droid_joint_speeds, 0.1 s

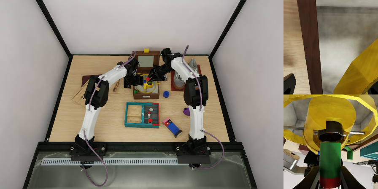R joints 17 127 111 -63 -42 95, 418 -62 139, -5 68 -73, -96 -23 -15, 25. L joints -28 134 109 -52 14 -32, 426 29 44, 9 -31 -95, 0 -95 31, 89. Camera -179 -1 961, 50 -1 -86, 0 -100 1

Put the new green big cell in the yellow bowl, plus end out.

[0.00, 0.02, 0.05, -0.04, 0.00, -0.01, 1.00, 0.00, 0.00, 0.00, 0.00, 0.00, 0.00, 0.04]
